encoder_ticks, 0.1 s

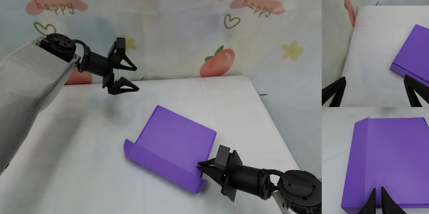R joints 29 -7 13 123 31 -31 53, 336 -14 81, 40 66 -64, 85 -53 -2, 8. L joints 26 38 -31 -78 12 8 73, 614 169 149, 4 -83 -56, -100 -5 0, 89. Camera 261 129 540, 52 -8 -85, -8 -100 5
2376,1965,2194,3448,2398,1694,2656,8,2349,2483,1700,1156,2184,2141,2879,89

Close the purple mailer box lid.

2373,1960,2205,3497,2414,1647,2673,46,2349,2483,1700,1156,2184,2141,2879,90
